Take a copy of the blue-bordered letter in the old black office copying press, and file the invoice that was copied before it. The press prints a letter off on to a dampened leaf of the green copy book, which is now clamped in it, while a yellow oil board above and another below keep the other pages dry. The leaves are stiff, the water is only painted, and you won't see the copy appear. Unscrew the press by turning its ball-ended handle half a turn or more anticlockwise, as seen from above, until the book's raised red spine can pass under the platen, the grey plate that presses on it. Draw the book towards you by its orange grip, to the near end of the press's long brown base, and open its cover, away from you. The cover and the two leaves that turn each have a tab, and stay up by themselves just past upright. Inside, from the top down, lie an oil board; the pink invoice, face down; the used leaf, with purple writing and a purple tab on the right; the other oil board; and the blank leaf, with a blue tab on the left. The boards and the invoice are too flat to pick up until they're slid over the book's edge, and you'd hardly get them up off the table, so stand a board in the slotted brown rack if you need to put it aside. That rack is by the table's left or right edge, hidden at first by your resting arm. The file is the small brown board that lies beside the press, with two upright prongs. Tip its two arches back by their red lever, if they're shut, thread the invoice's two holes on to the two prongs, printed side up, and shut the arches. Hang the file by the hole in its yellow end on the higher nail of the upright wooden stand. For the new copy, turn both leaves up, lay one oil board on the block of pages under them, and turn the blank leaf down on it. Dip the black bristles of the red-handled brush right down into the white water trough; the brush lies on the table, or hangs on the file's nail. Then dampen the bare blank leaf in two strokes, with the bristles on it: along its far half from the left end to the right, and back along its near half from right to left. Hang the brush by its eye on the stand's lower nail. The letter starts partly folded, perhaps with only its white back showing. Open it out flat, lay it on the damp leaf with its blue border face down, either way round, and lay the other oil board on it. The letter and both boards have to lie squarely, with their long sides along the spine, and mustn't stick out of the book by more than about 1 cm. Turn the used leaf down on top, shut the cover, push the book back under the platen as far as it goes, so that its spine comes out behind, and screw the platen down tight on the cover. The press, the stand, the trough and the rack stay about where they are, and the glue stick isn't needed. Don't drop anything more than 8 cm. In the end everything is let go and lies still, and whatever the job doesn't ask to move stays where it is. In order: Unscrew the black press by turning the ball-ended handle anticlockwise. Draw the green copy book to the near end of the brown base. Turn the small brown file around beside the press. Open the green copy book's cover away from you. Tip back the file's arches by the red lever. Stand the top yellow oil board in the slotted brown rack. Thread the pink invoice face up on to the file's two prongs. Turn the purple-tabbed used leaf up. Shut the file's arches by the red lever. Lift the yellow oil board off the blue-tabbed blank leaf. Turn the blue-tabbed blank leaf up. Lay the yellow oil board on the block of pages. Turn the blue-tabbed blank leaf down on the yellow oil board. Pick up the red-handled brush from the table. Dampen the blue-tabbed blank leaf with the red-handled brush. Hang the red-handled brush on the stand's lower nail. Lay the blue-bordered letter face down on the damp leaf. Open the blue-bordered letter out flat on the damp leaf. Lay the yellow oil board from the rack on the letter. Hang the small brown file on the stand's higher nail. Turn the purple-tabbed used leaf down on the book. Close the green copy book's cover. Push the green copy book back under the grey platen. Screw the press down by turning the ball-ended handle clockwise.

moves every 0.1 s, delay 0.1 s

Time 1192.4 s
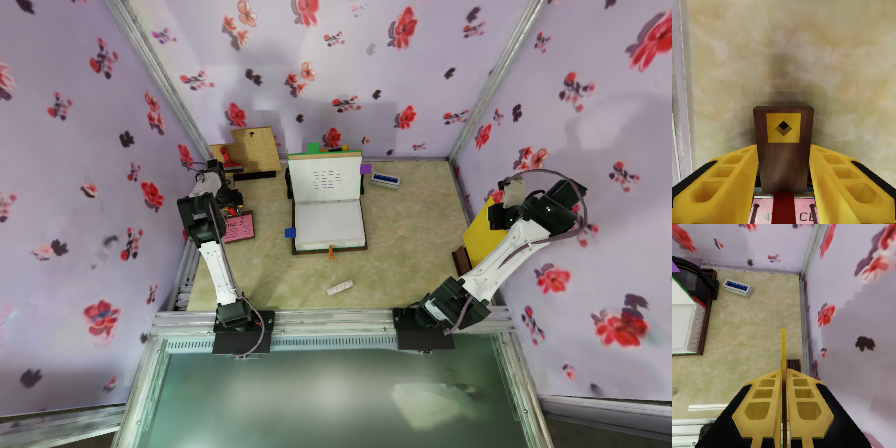C559 R609655354506576565599489504003 L391736411494598519597502524046

R466494511500506516498 L511459504509501503490
R471498511500506516498 L514457506512501503490
R470501514501506518498 L516446512518501505490
R468502518502505520498 L520439522524502506490
R475503516502504516498 L518448521522502505490
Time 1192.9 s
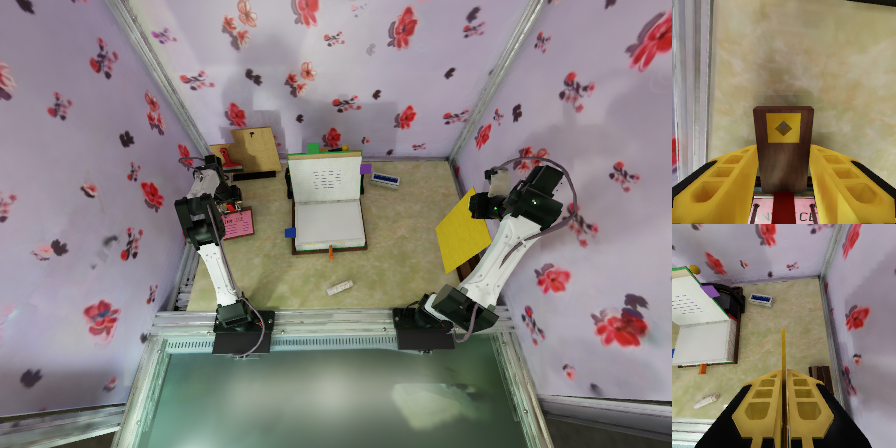C559 R595652359492575566600508502003 L393728412492596525597502523046

R475506521503503518498 L517451522523501506490
R474508526504503520498 L516453523525501506490
R477506524504501516498 L513460518521500505490
R476506526505501517498 L514454522524500506490
R473506528506500518498 L515448526528500506490
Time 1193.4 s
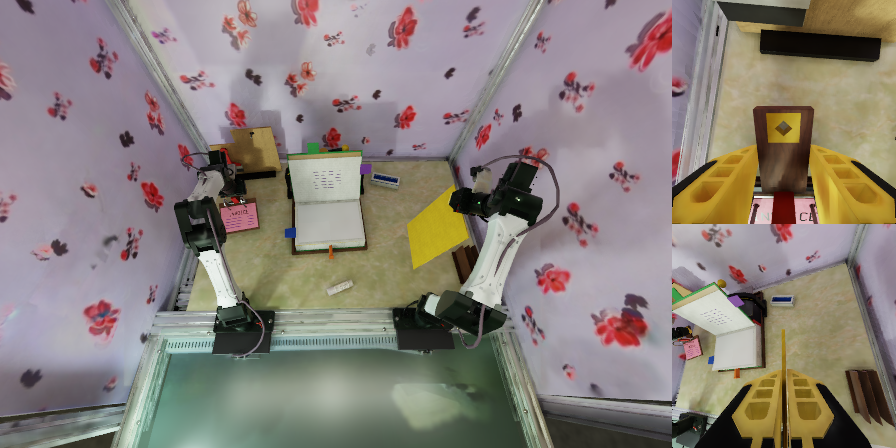C559 R584655365477572565595531499003 L399719418490590543598501521046

R476507525505500516498 L513452522525500506490
R474508526504499517498 L514448523527500506490
R472508528505499518498 L515446525529500507490
R474508525504498516498 L512449521527499507490
R472510525504498517498 L514447522528499507490
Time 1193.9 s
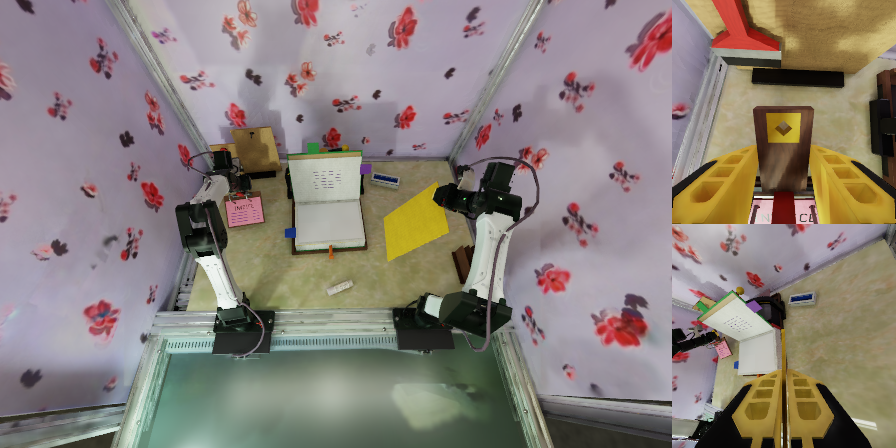C559 R573660372461566564586551499003 L404713423489579560598500518046

R470510527505498518498 L514444523530499507490
R470513525504498517498 L512444521529499506490
R469513525503498517498 L513442521531499506490
R468511526504498517498 L513440522532499506490
R468513525504497517498 L513440520532498506490
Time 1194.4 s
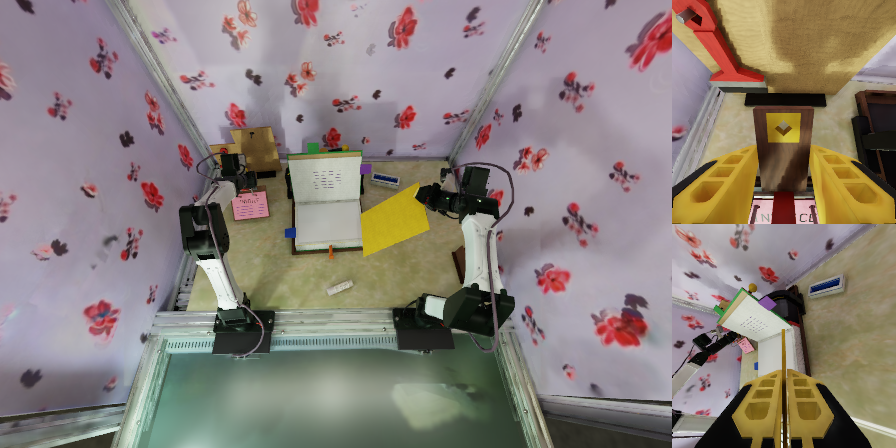C559 R561667378447558562574567500003 L410709429488566574599502515046

R466518525503497517498 L514438520532498505490
R466519525503497517498 L514436519533498505490
R466519524503497516498 L513436518533498505490
R466519524503498516498 L512437517534498504490
R465518523504498516498 L512439517535498504490
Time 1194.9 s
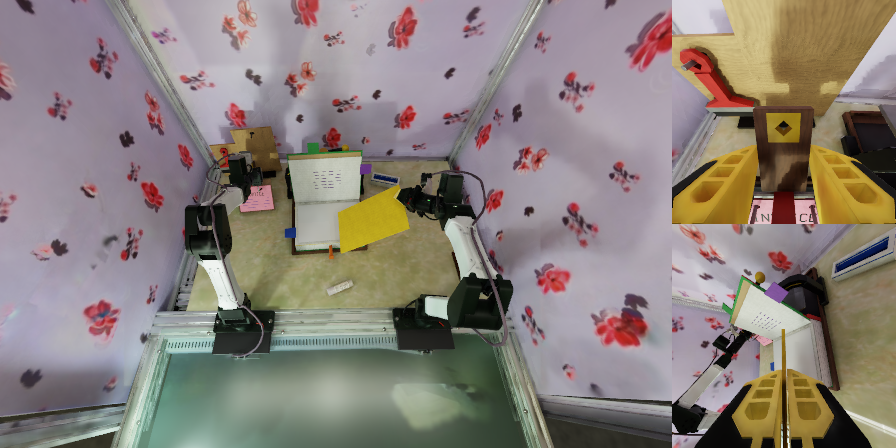C559 R548676383434548558559581499003 L415704434487550586599503514046

R466517522504498516498 L511442516534498504490
R466517521505499516498 L509449515533498504490
R466517521506500517498 L507458515532498504490
R467515520506500517498 L506469513530498504490
R468516520506501517498 L504475508524497503490
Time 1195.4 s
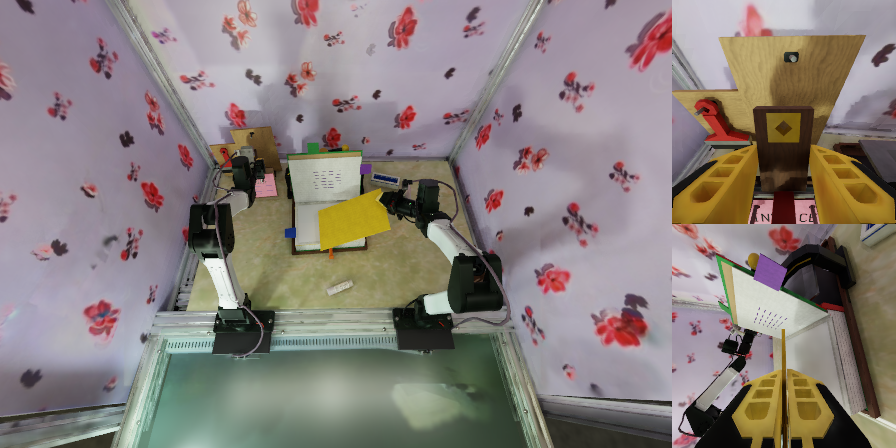C559 R535688388425537555543590497003 L418695440487524596599501513046

R471514520508502517498 L504473503519497502490
R473513518508503517498 L503467499516498502490
R483505515508504513498 L503466498515498502490
R489502513509505511498 L503469497513498502490
R493500512509505510498 L503471497512498502490
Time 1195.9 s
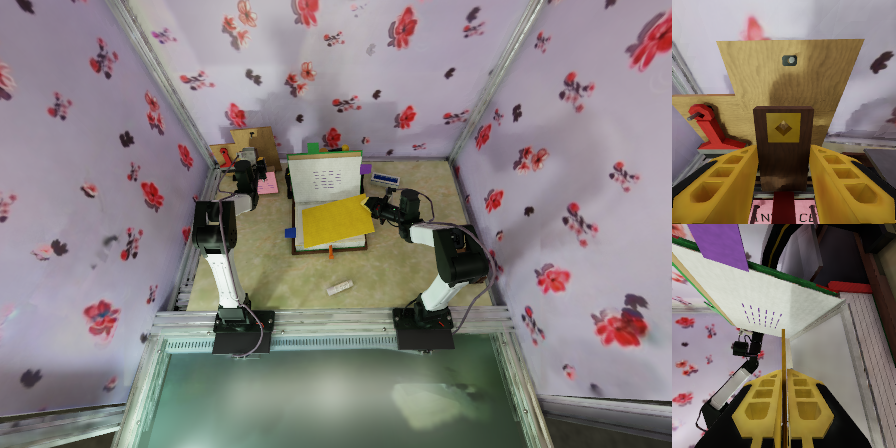C559 R524698393419525553526597494003 L418696443486517598599501514046

R493507510507505509498 L503473497512498502490
R494511507505505507498 L503473497512498502490
R496507506505505506498 L503473497512498501490
R497504505506505505498 L503474497511498501490
R498505505505505504498 L503474497511498501490
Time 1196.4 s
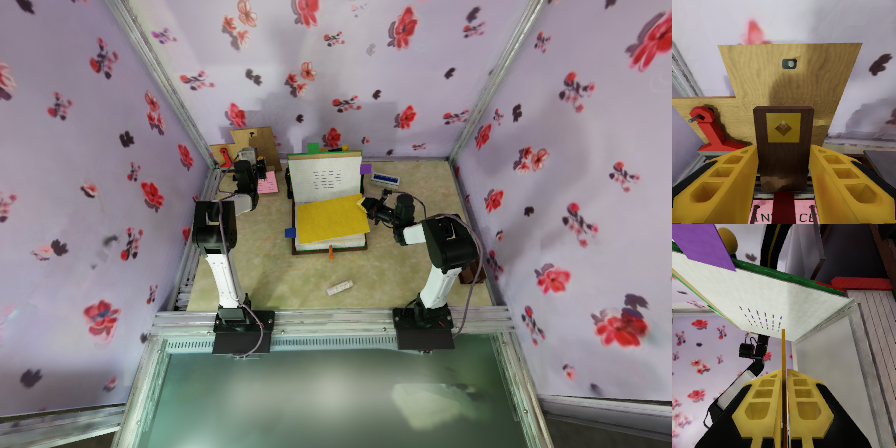C559 R521701395417516554517599496003 L418695443486516598599502514046

R498507504504505504498 L503474497511498501490
R499509503503504504498 L503474497511498501490
R499508503503504503498 L503474497511498501490
R501505502504504502498 L503474497511498501490
R501502501504504502498 L503475497511498501490
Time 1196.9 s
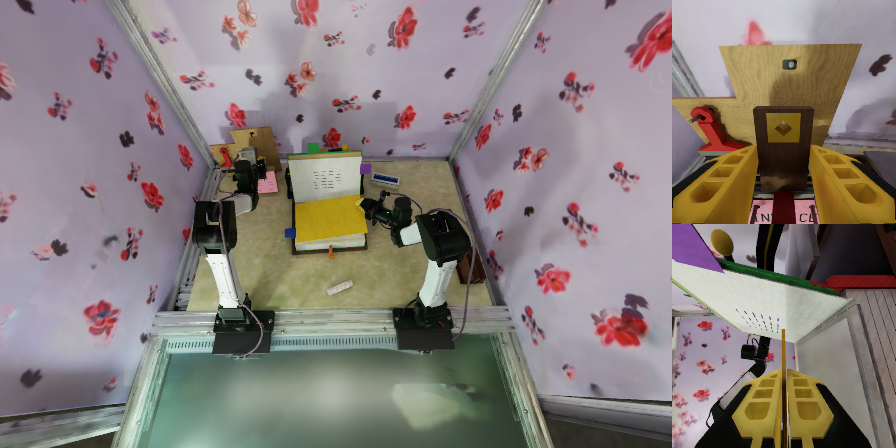C559 R519704396417513554512599496003 L418695443486515598599502514046

R502502501504504501498 L502476498510499501490
R502504501503504501498 L500476499509499501490
R502505501503504500498 L499477499508499501490
R502505500503504500498 L499479499507499501490
R502505500503504500498 L499479499507499501490
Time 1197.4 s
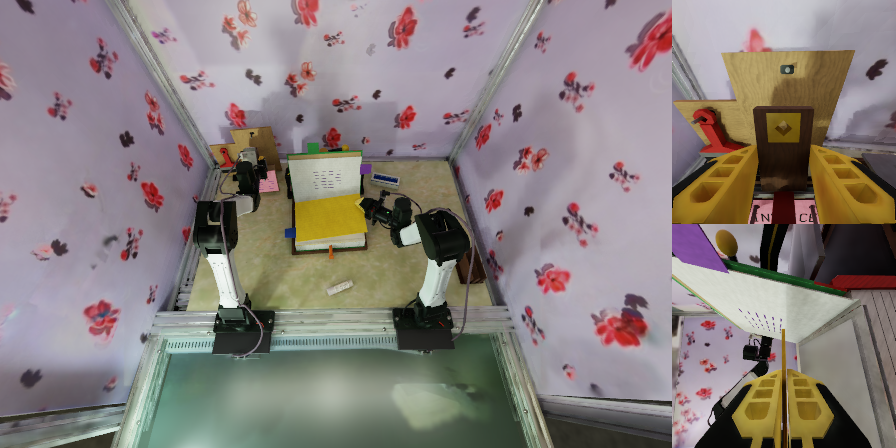C559 R519703396417511554511599497003 L419694442485512598599502515046

R502505500502504500498 L500479499507500500490
R502506500502504500498 L500480499507500500490
R502506500502504500498 L500479499507500500490
R502506500502504500498 L500479499507500500490
R502506500502504500498 L500480499507500500490
R502506500502504500498 L500480499507500500490
R501504501502504500498 L500480499507500500490
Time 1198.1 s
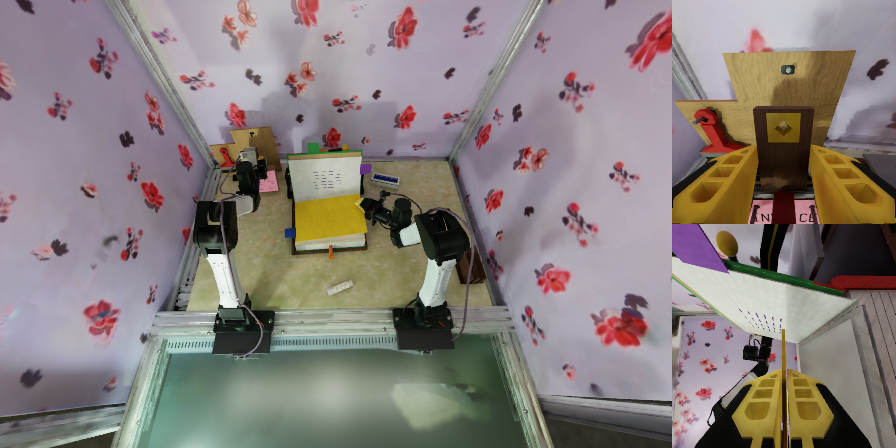C559 R519704396417511555511599497003 L419694442484512598599502516046

R501500502503503500498 L500480499507500500490
R501497502503502500498 L500480499507500500490
R501497501 L500481499506500500490
L500484499505500500490
L500487498503500500490
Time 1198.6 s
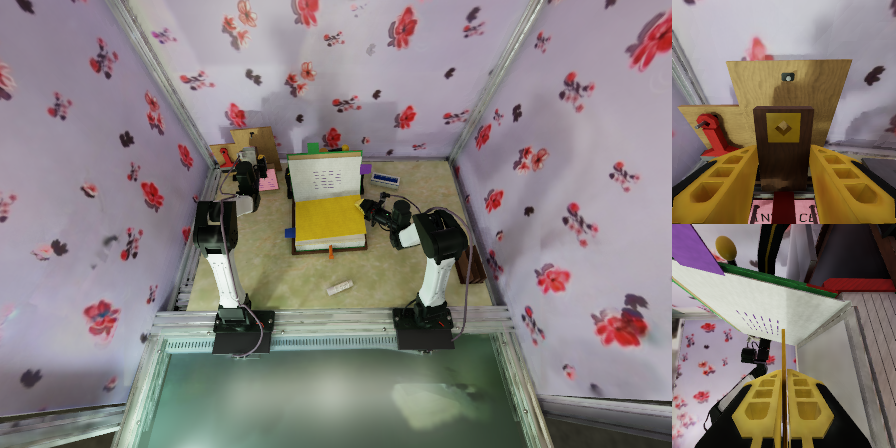C559 R520704396419510557511599498003 L419692442484509598599502516046

L500489498
L500490498
L500489498
L500489498
L500489499
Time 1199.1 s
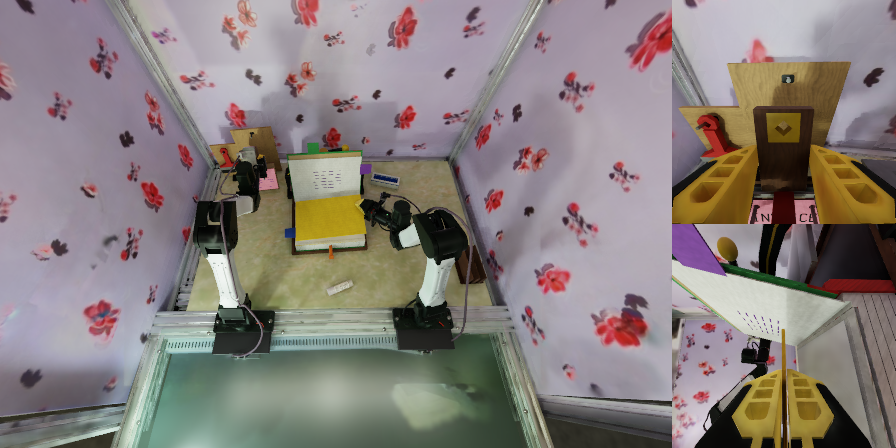C559 R520704396419510558511599499003 L419692442484508598599501516046

L500489499
L500489499
L500489499
L500484506
L500480514
L500475521
L500475526
L500491520
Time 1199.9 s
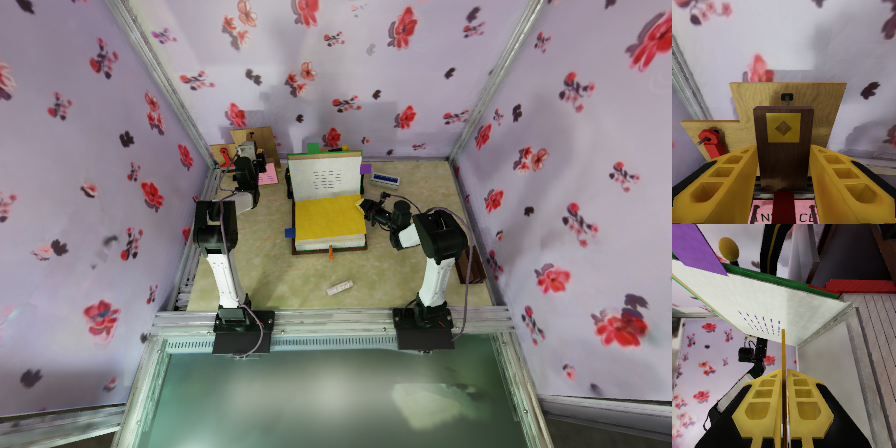C559 R520704396419510558511599499003 L419684446484503599599501516046

L500512513493500500490
L499528509490500500490
L499530508490500500490
L499526508492500500490
L499524508493500500490
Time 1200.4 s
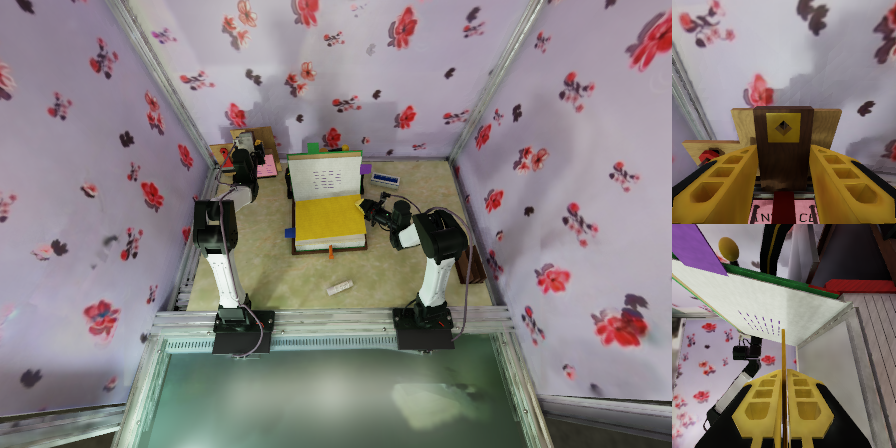C559 R520704396419510558511599499003 L419678448484501599599500516046

L500523508493500500490
L500523508493500500490
L499523508493500500490
L499522508493500500490
L500522508494500500490
L499521508494500500490
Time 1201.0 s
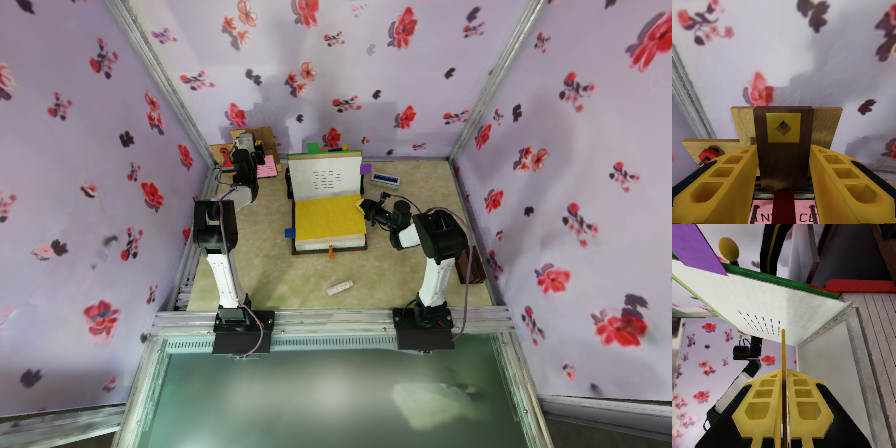C559 R520704396419510558511599499003 L419679448484502599599500516046

L499521508494500500490
L499521508494500500490
L500521508494500500490
L499521508494500500490
L499520506494500500490
L499517506495500500490
L500516506496500500490
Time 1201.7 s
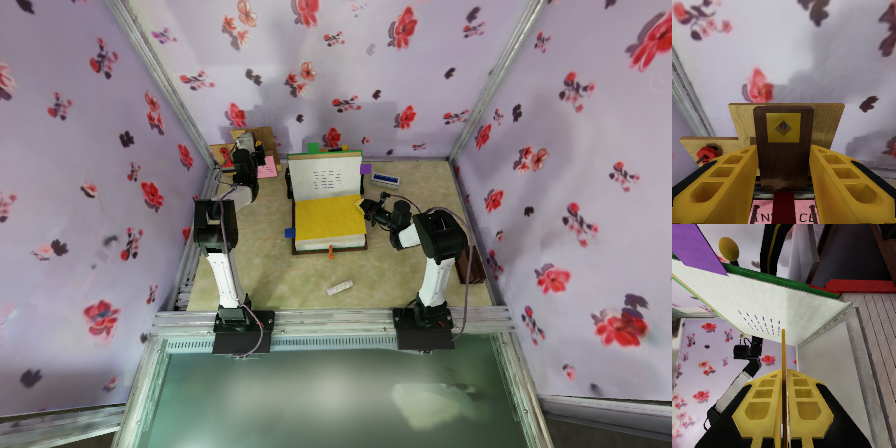C559 R520704396419510558511599499003 L419680448484503599599501516046

L500515506496500500490
L500515506496500500490
L499515506496500500490
L499515506496500500490
L500515506496500500490
L500515506496500500490
L499515506496500500490
L500515506496500500490
L500515506496500500490
L499515506496500500490
L499515506496500500490
L499515506496500500490
L500515506496500500490
L500515506496500500490
L499514504496500500490
L500511503497500500490
L500510503
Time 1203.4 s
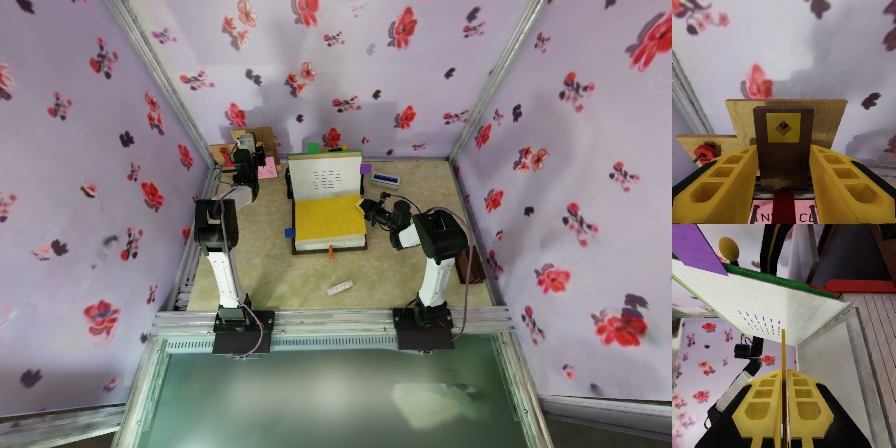C559 R520704396419510558511599499003 L419682449484505599599501516046

L500509503
L499509503
L500509503
L500509503
L499509503
L499509503
L500509503
L500509503
L500510503
L499509503
L500509503
L500509503
L500509503
L500509503
L500509503
L499509503
L499506502
L500503501
hold
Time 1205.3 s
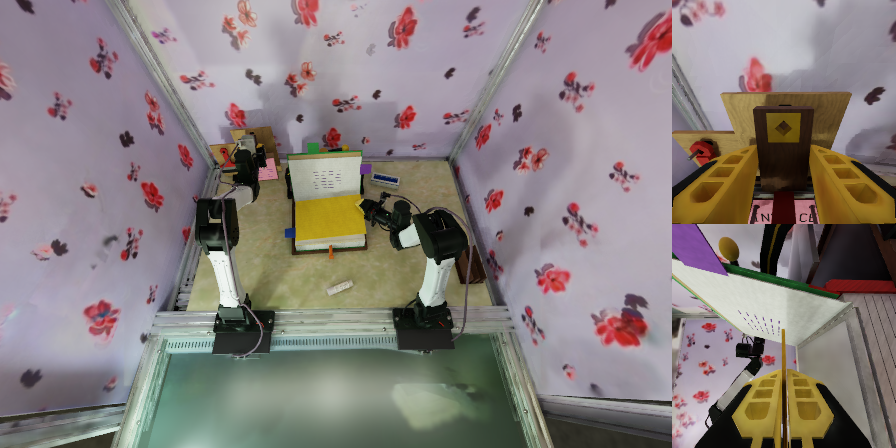C559 R520704396419510558511599499003 L419684450484507598599501516046

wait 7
L500501500
L500502500
L500502500
hold
L500501503
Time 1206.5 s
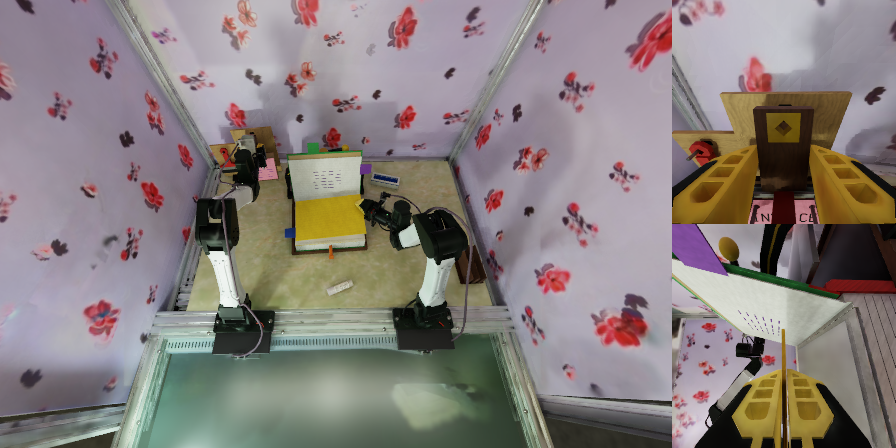C559 R520704396419510558511599499003 L419685450484507598599501516046

L500501505
L500502508
L500502508
L500502508
L500502507
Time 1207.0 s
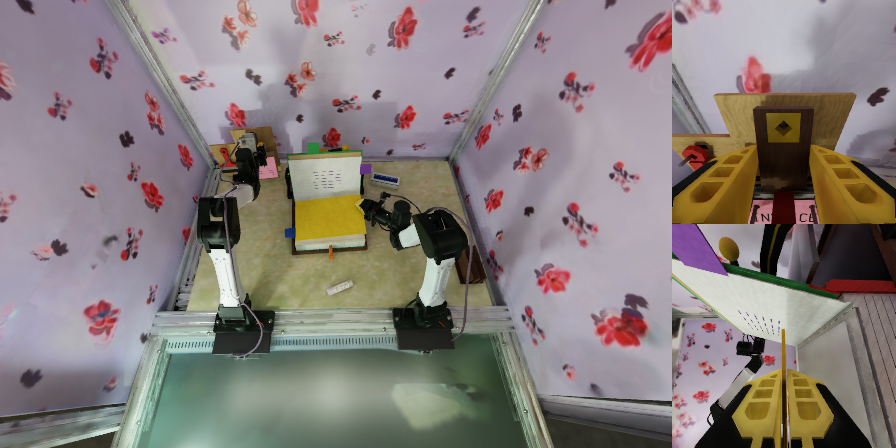C559 R520704396419510558511599499003 L419685452484507599599501516046

L500502505
L499502502
hold
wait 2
R499504501 L499501504
R498509502500500499498 L498502509
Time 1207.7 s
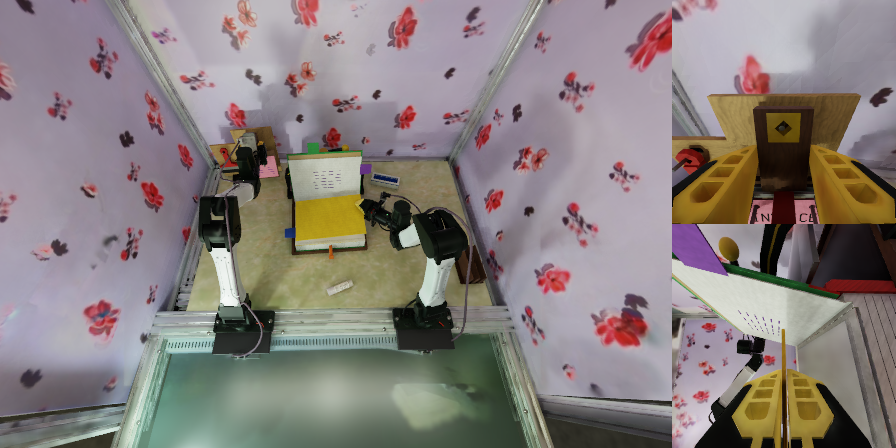C559 R520704396419510558511599499003 L419685454484507599599501516046

R498513503 L498503512
R497514505501500498498 L498504512
R498510506503500499498 L499504508499500500527
R497507507504500499498 L499503504499500500527
R498500508505500500498 L499503501499500500523
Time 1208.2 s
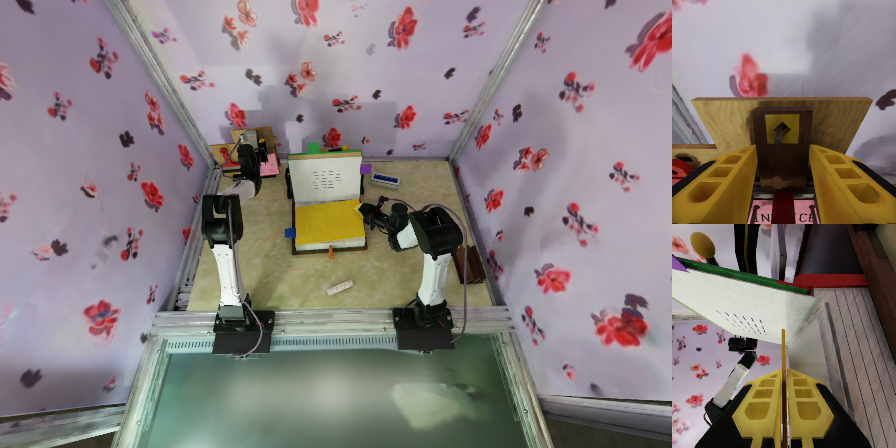C559 R519712396419514557514599494003 L419685458484506599599501516059

R498494508506500500498 L499508499
R498492507505501500498 L501508484497500500500
R499492507505501500498 L503505470497500500500
R499493507505501500498 L502504469497500500500
R499493507504501500498 L504486463
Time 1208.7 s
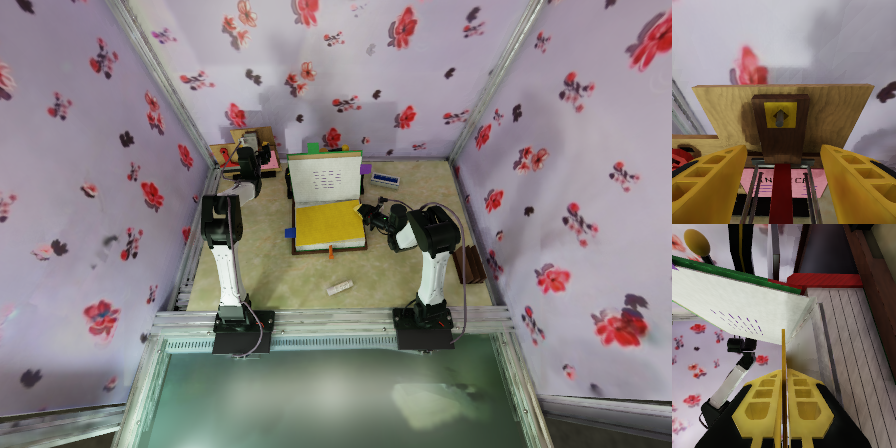C559 R519713396419514557514599495003 L419690455484510598599502516071

R499493507504500501498 L506470459505500500500
R499493507504501501498 L506470463505500500500
R499493507504501501498 L512474469501506503500
R499493507504501501498 L518483474495512506500
R499493507504500501498 L522495470489517508500
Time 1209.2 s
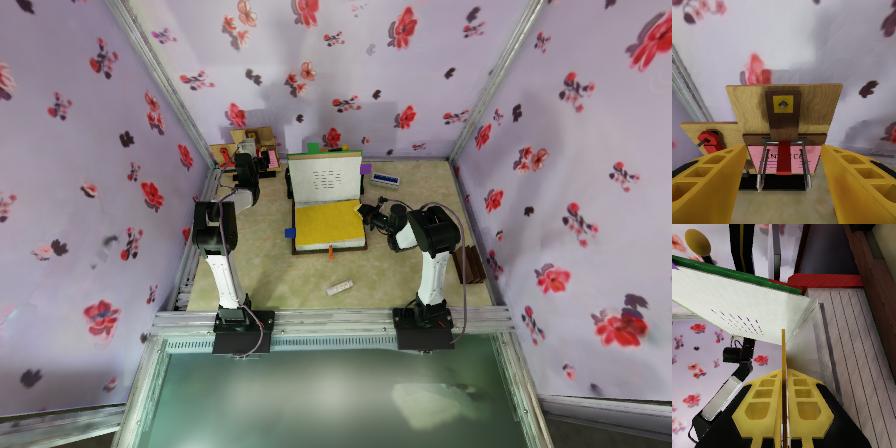C559 R519713396419514557514599496003 L421684444485509598599503515071

R499493507504500501498 L525504467484521510500
R499493506504500501498 L525512464481523511500
R499493506504500501498 L525518462479524512500
R499493506504500501498 L525524459479524512500
R499493506504500501498 L523526456478524511500
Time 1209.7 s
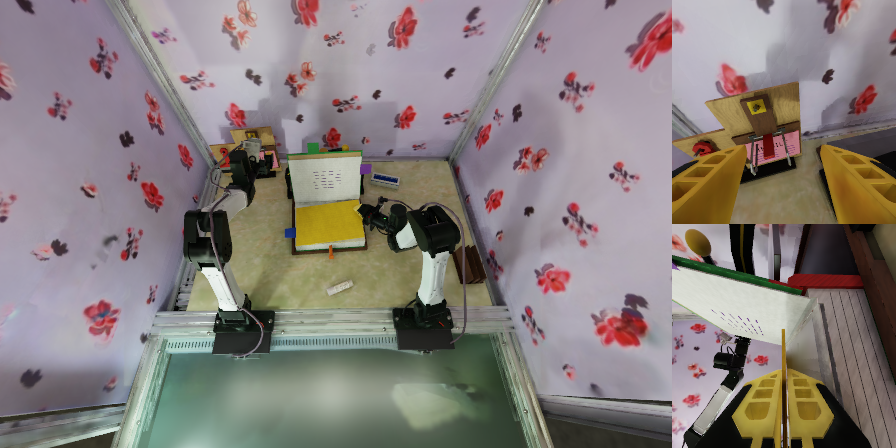C559 R519713396419514557514599496003 L429680436506520598598516491071

R499493506504500501498 L523528454479524511500
R499493506503500500498 L524527452479524510500
R500494504 L527526450480525510500
R500497502 L529525448480526509500
L532524446480526508500
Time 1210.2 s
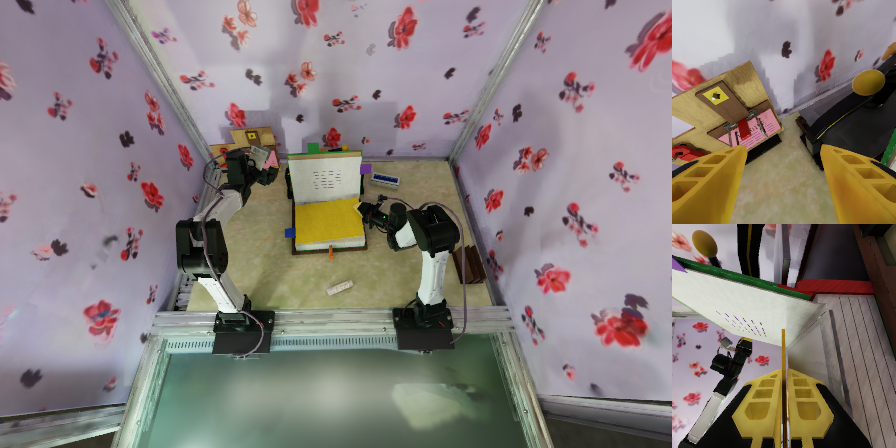C559 R518711397419512557514599499003 L437685424526540588589525463071

L535521446480527508500
L537516445482527507500
L541510445483528507500
L542507444484528506500
L540506444484528506500
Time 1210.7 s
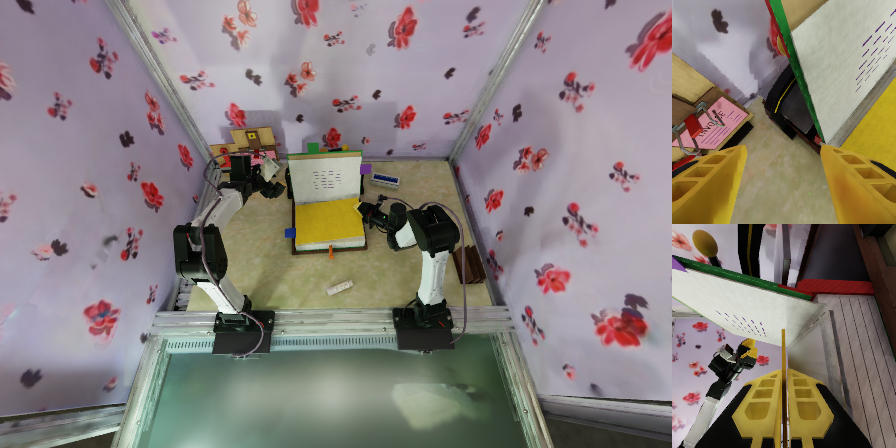C559 R518711397419512557514599499003 L448692411542559569572524435071

L528505453487520503500
L527507452486520503500
L528509450484521504500
L532509447483524505500
L533513446482525505500
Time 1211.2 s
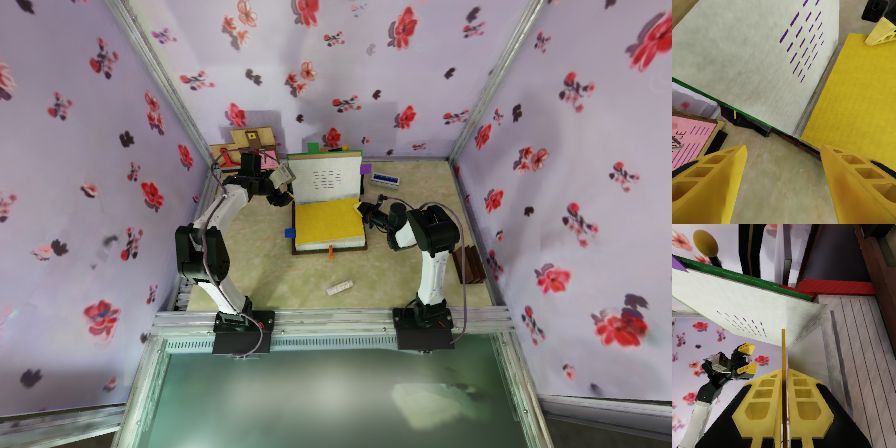C559 R518711397419512557514599499003 L458693399551570550552522417071

L522519453483520503500
L517526456481518503500
L514528459481516504500
L516524461482516503500
L513519464484513502500
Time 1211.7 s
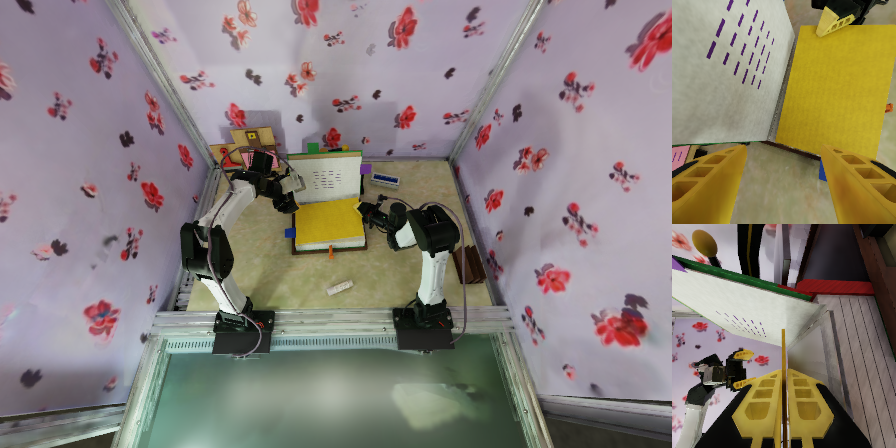C559 R518712397419512557514599499003 L466696391554578532531517407071

L509517467485512501500
R500498500 L507517469485511501500
R500498500 L507518470485510501500
R500498500 L508518470485510500500
R500498500 L507517470485509500500
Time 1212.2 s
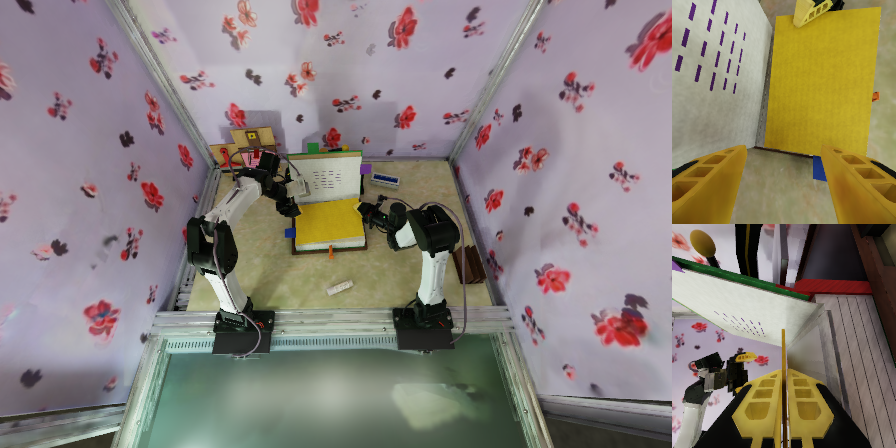C559 R518712397419513557514599498003 L468699388553582522520514403071

R500497500 L507516470485509500500
R500497500 L507515470485509500500
R500498500 L506512472486507499500
R500497500 L504510473487505499500
R500497500 L503508474487503498500
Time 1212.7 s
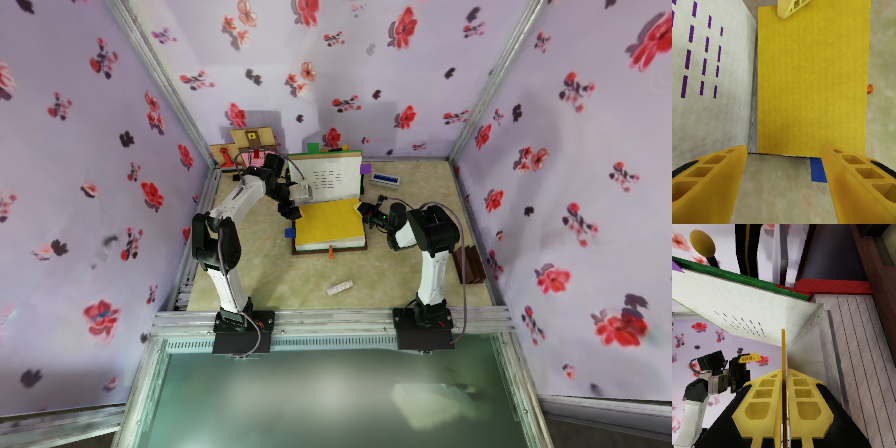C559 R518712397419513557514599498003 L470702386552584516512511401071

R500497500 L503507475488503498500
R500497500 L503507475488502498500
R501497500 L503507475488502498500
R501497500 L503507475488502498500
R500498500 L503507475488502498500
L503507475488502498500
L503507475488502498500
L503507477488502498500
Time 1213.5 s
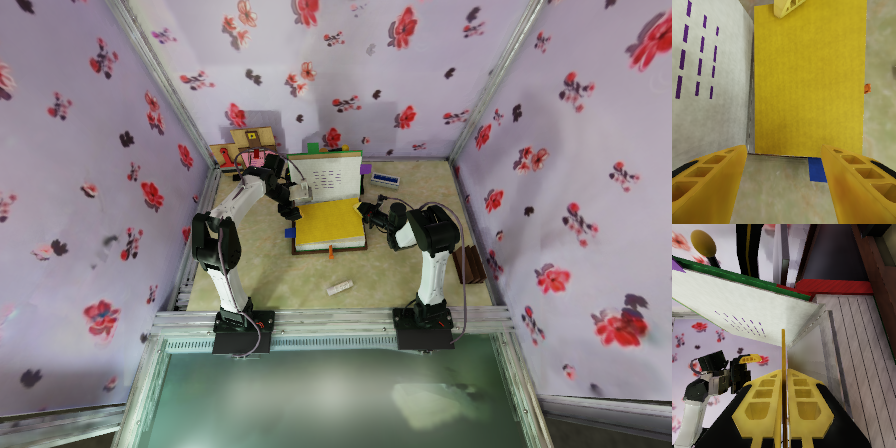C559 R518712397419513557514599498003 L470702385553584514511509401071

L501507481490502499500
L500506485492501500500
L499506489494501500500
L499506491495500500500
L499506492495500500500
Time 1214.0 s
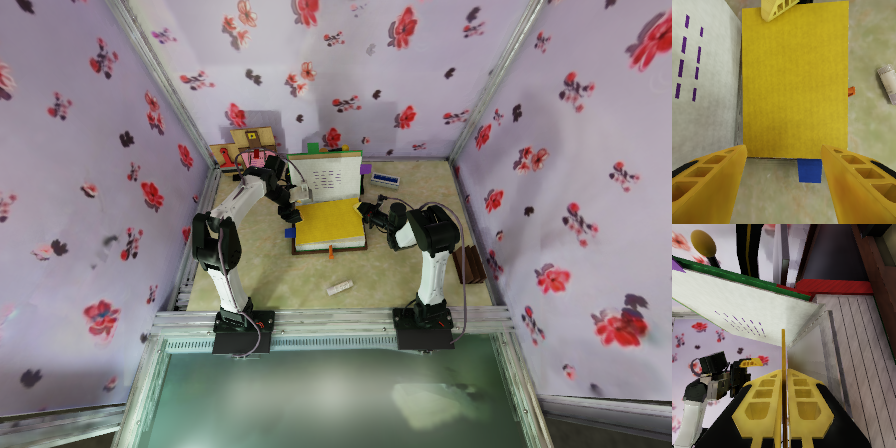C559 R518712397419513557514599498003 L471702382555583509510504401071

L499506492495500501500
L499506492496500501500
L498506492496500501500
L498506492496500501500
L498506493496500501500
L498506493496500501500
L498506493496500501500
L498506493496500501500
L498506493496500501500
L498506493496500501500
L498506494496500500500
L499505495497500500500
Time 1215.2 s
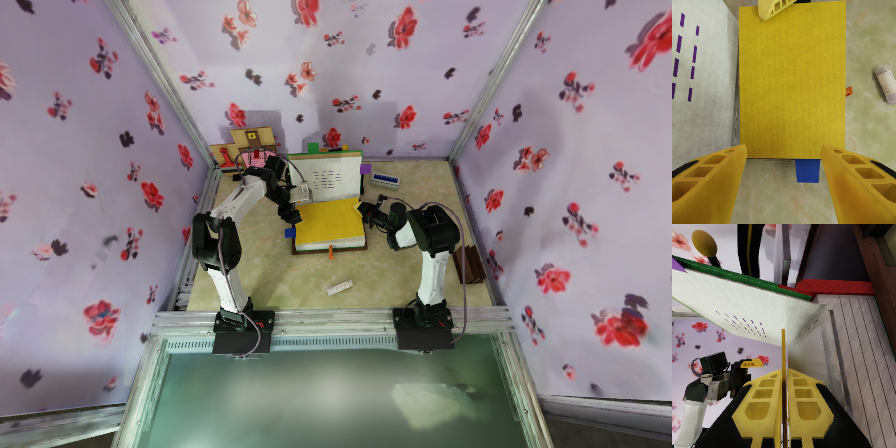C559 R518711397419512557514599498003 L471703381554584507510502400071

L499504497
L499502498
L499502499
hold
R500505501498500499498 L496515501500499500500
R500511502496500498498 L493529503
R500512503497500498498 L493535506501498500500
